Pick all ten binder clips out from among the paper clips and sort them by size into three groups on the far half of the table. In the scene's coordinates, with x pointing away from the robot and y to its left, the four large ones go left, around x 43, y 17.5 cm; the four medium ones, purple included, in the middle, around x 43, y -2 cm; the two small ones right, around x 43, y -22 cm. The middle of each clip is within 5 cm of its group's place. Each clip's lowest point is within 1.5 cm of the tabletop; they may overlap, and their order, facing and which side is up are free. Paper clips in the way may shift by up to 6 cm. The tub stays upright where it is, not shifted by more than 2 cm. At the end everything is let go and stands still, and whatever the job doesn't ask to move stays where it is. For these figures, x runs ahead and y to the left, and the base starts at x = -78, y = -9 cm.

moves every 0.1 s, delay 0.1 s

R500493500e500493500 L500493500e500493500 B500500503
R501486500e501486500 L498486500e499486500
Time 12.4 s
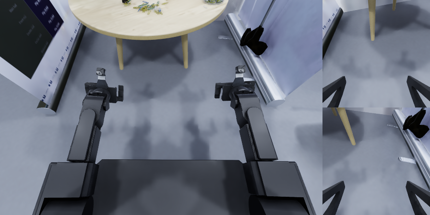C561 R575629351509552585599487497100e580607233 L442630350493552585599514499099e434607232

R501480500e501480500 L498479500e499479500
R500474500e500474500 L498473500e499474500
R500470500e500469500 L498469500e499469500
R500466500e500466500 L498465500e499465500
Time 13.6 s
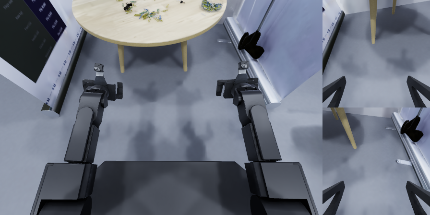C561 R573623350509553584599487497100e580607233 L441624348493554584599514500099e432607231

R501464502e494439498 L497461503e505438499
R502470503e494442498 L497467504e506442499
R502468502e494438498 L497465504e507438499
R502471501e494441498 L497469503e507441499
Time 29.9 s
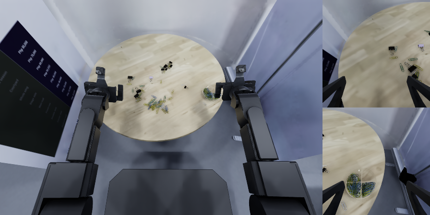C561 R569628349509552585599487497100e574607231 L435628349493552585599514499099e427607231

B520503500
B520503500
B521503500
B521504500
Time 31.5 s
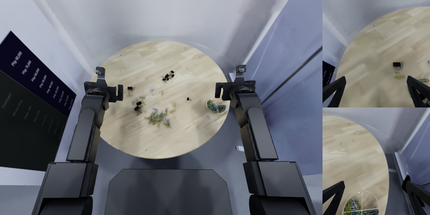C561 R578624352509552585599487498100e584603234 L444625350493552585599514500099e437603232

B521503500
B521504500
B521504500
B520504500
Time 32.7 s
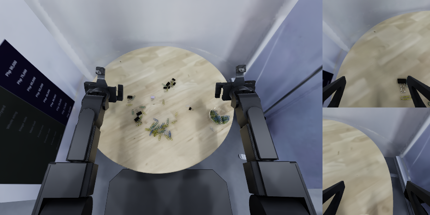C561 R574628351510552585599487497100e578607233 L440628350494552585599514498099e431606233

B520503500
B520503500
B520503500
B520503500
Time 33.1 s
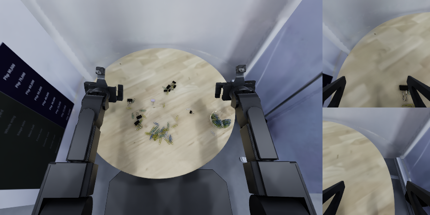C561 R575629349509552585599487498100e581608231 L441630348493552585599514499099e434608230

B521504500
B521504501
B521504500
B521504500
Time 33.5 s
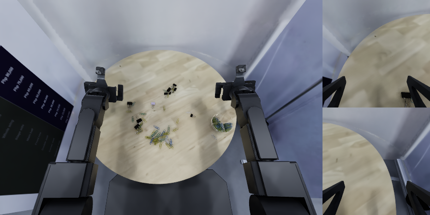C561 R576627356509552585599487497100e581606238 L442628355493552585599514499099e434606237

B521503500
B521503500
B520503500
B520503500
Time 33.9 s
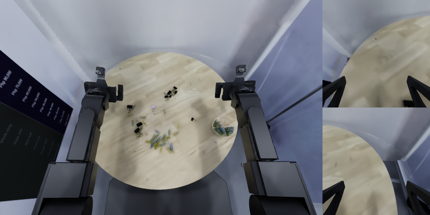C560 R574627350510552585599487497100e579606232 L440627350494552585599514498099e432606232

B520503500
B520504501
B521504500
B521504500
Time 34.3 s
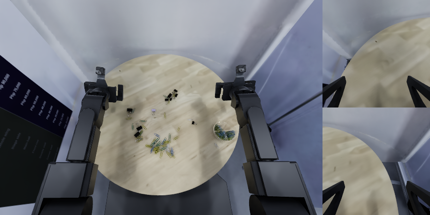C561 R576625350510552585599487497100e580604232 L442626350494552585599514498099e433604233

B521503500
B521503500
B521503500
B520503500
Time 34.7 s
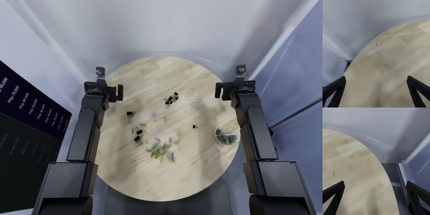C561 R575627350510552585599487496100e579606232 L441628351494552585599514498099e432606233

B520504500
B520504500
B520504500
B521503500
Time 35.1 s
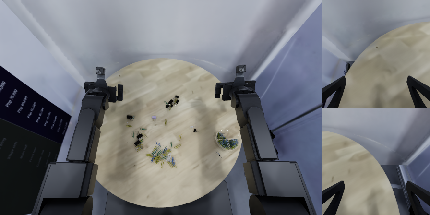C561 R575625350509552585599487497100e580604232 L441625349493552585599514499099e433604231

B521503500
B521503500
B521503500
B521504500
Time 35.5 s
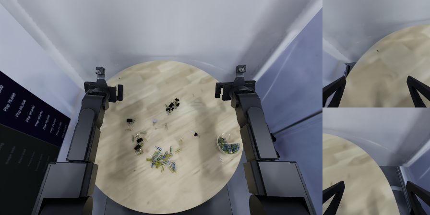C561 R574628348511552585599487495100e577607230 L440629350495552585599514497099e430607232

B520504500
B520504500
B520503501
B521503500
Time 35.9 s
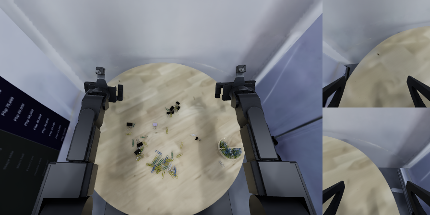C561 R573627350511552585599487496100e576606232 L439628351495552585599514497099e429606233

B516503500
B511502500
B506502500
hold
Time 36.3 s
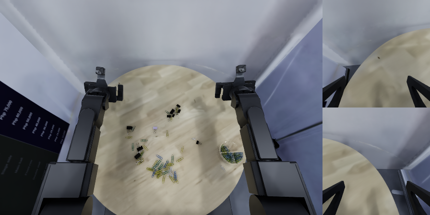C561 R573622353510552585599487497100e577600235 L439622353494552585599514498099e430600235

hold
hold
R499498497499498500500 L504498500499503500500
R497496495497497500500 L507496499497506500500
R494496488494494500494 L513496497494512500494
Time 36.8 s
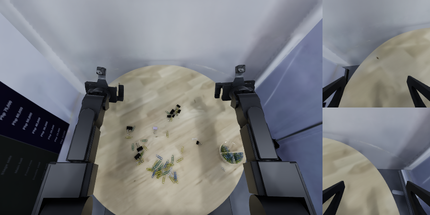C561 R572622352508553584599487498100e578600234 L441623352496554584599514495099e429600235

R491495483493490501494 L518495497492517501494
R490498475490486499489 L522494498491524504489
R491501470487484497493 L529494500489529504493
R485502466485481496486 L534499498487533508486
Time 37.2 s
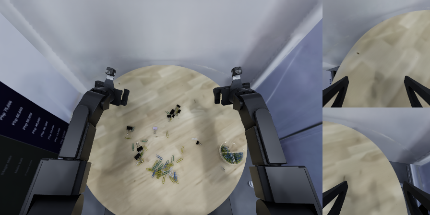C561 R566623345494566575598491515087e582599232 L452624349520566573593510465088e423597239

R482505463483479495491 L537505497485536510491
R480507460483477493484 L540513494484539513484
R480510459483476491489 L540516496485541517490
R478513457482475489483 L541518495486542519484
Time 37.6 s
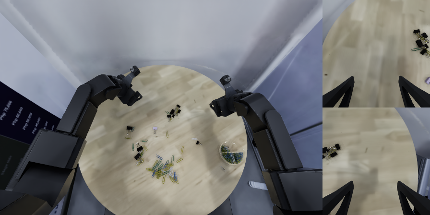C561 R556628329479584551588494546067e590596231 L472626344542582539557509419069e418589258

R478514458483474488490 L542520496488541521490
R478513461485475487485 L547520494492540521485
R481512465487476486491 L551520493495540520491
R482511470489478487487e511490522 L544519493497535518488
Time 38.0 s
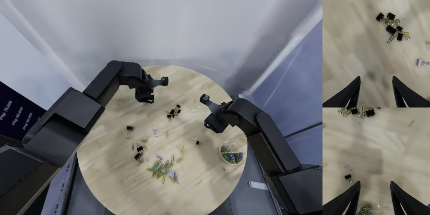C561 R546636310482596519566498575045e594594234 L490633341528596506498507400049e427578283

R485513472491480487493e511490524 L536518495499531518493
R493514477493483487491 L528516495501526515491
R494515480494487489495 L523514496502522513495
R496513487496491493500 L513511498502515509500e529477519
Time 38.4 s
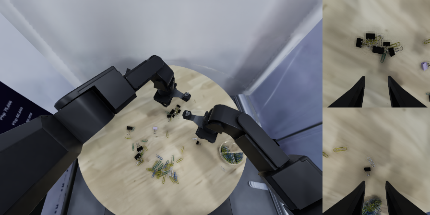C561 R539640299494600503544500590031e596592241 L505640338508600499455503411036e446568298

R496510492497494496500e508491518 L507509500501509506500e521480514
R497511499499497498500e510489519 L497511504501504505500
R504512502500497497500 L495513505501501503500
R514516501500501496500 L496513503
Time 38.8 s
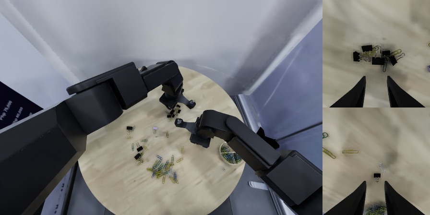C561 R535645296497600500536501593029e596591245 L509645337502600500444501417034e455563302

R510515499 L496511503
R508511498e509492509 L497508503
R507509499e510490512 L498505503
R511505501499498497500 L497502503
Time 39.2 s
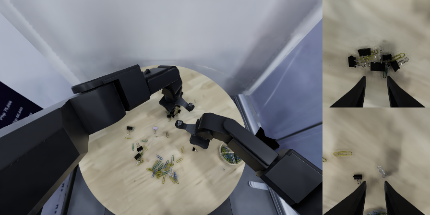C561 R535650296498600500537501593029e597591247 L509650337502600500444501417034e457562303

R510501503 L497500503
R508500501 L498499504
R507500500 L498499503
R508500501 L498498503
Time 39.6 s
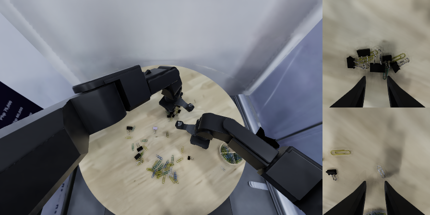C561 R536650296499600500537501593029e598589249 L508650337501600499444500417034e458562303

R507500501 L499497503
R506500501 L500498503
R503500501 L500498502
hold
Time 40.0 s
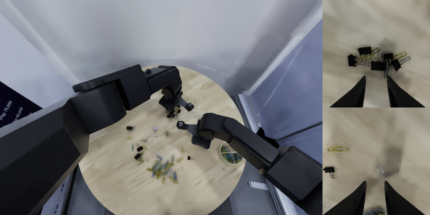C561 R537650296500600500537500593029e599589249 L508650338501600500444501417034e458562303

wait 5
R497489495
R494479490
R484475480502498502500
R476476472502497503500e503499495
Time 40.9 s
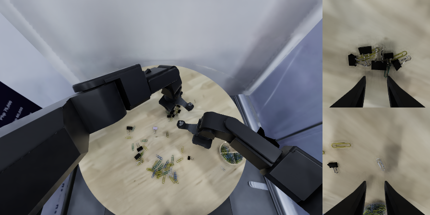C561 R537646295502600499537500593029e599588249 L508650338501600500444501417034e458562303

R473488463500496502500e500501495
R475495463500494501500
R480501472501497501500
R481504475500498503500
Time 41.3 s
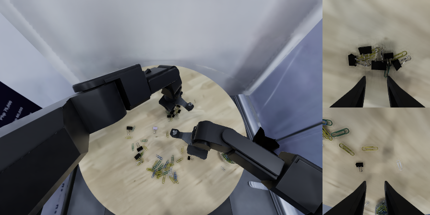C561 R531643285503600501534499594029e599589247 L508650338501600500444501417034e458562303

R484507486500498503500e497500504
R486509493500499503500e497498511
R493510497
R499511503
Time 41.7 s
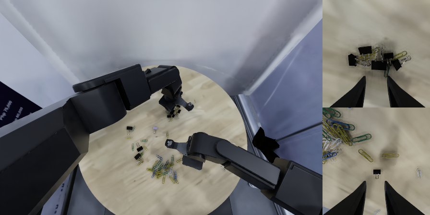C561 R526647279500600500532500595029e599589246 L508650338501600500444501417034e458562303

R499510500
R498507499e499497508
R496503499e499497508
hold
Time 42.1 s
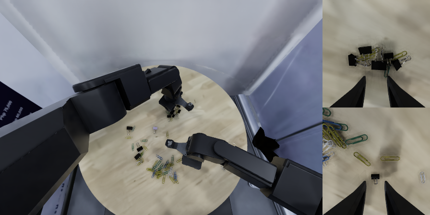C561 R526650279500600500533500595029e598589248 L508650338501600500444501417034e458562303

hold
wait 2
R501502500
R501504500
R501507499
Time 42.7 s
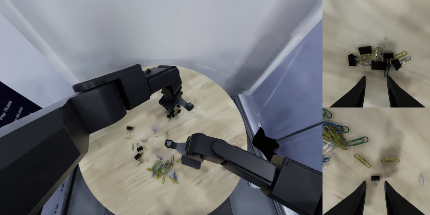C561 R526651279500600500532500595029e598589249 L508650338501600500444501417034e458562303

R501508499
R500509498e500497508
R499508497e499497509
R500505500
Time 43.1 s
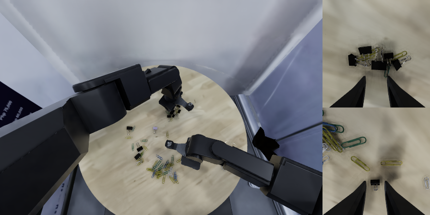C561 R526654279500600500533500594029e598589250 L508650338501600500444501417034e458562303

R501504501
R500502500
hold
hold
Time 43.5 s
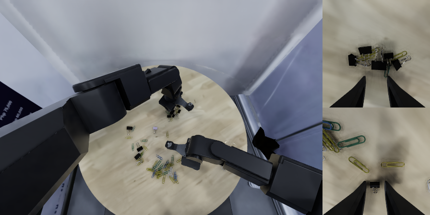C561 R527655279500600500533500594029e598588251 L508650338501600500444501417034e458562303

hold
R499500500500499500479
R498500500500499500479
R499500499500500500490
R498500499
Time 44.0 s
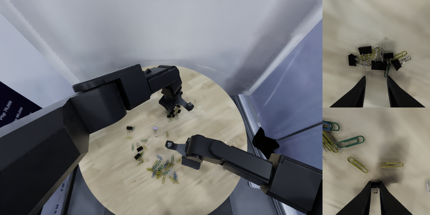C561 R527655280500600500533500595013e598588251 L508650338501600500444501417034e458562303

R498500498
R498500498
R498499498500500500504
R498499499
R499497500
R499495500
R498489500e504494508
R498483500e505493510
R499476502
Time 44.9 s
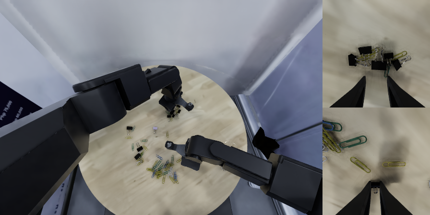C561 R526654278501600499533501594013e598588252 L508650338501600500444501417034e458562303

R500474504
R498481504
R498489505
R501493506
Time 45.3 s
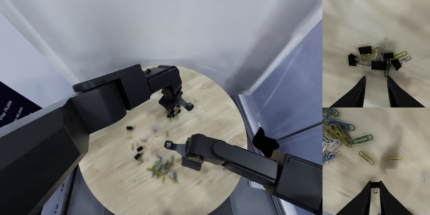C561 R526649278501600499532501595013e600586254 L508650338501600500444501417034e458562303

R501494505e503495505
R501494505
R502494504
R500496501
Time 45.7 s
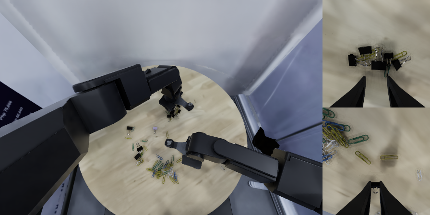C561 R526648279501600500533500595013e600586255 L508650338501600500444501417034e458562303

R500498500
hold
hold
hold
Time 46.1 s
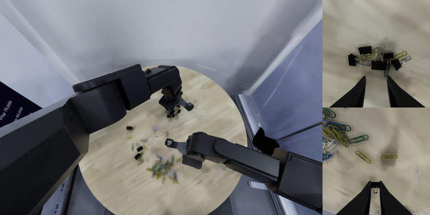C561 R526647279501600500533500595013e601585255 L508650338501600500444501417034e458562303

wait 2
L499490498500496500500
L498480497500492500500
L499478493500484497500
Re501494511 L487486489499477498500
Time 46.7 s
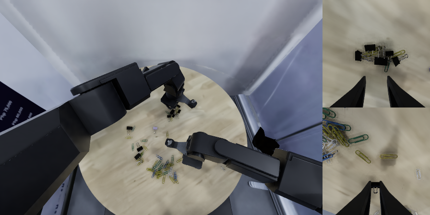C561 R527647279500600500533500595013e601585255 L509644338499600502451501413034e455565301

Re502493513 L482496483499469497500
R501499502 L483499482500464498500
L483499479500459498500
R499500498 L483498478500455498500e479534453
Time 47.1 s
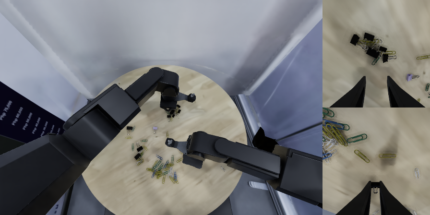C561 R527647280501600500532499595013e601583258 L505641332498600501496501400034e446580286

R500497505499503501500e501493512 L482498477501453497500e481530452
R501494512499505500500e502490516 L477498478502454500500
R508494531501510499500 L481499476501454499500
R511497544501517499500 L479500477501458501500e469497492
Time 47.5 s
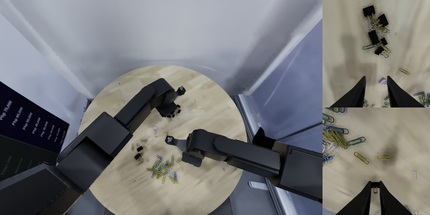C561 R526646282499600499537501593013e601582261 L499641324502600499565498424034e440591271

R516501559501523498500 L480501480501462502500
R516502569501527499500 L484503477500465501500
R513501576501529500500e485491530 L489506479500471500500
R511501577500530500500e479490534 L488506483500477501500
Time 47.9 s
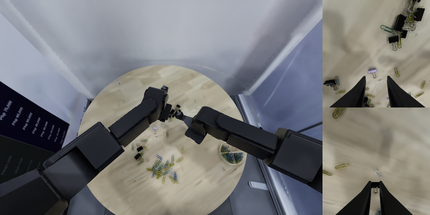C561 R533646303500600499565501576013e600580266 L494641318501600501596499472034e434591268

R515501577501529498500 L490507487499483500500e495501495
R513502572500529499500 L494505492499490500500e495498501
R511508560499525499500 L494508497500497501500
R510511553499521499500 L492512501
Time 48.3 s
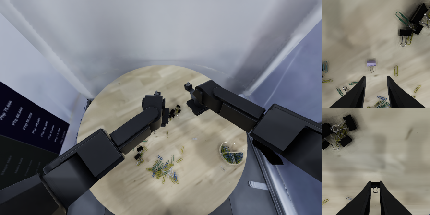C561 R539646331500600501589500546013e593577277 L492644313502600499600498493034e435593265

R508516535498515499500 L491515499
R506520523498511499500 L491517498e494494507
R502519510498506500500 L492516496e493493509
R499515503499503500500 L488511500500501505500
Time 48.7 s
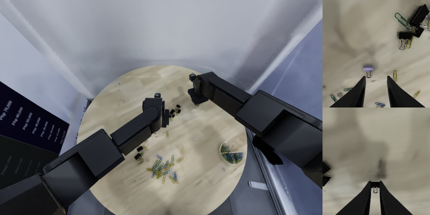C561 R542651344500600500595500530013e584576284 L494648312504600499600496493034e435593265

R498508502 L486503507501499503500
R497506501e495495507 L487501506
R495504500499501500514e495495507 L488501505e492492509
R498500502500499498513 L488501504e492493509
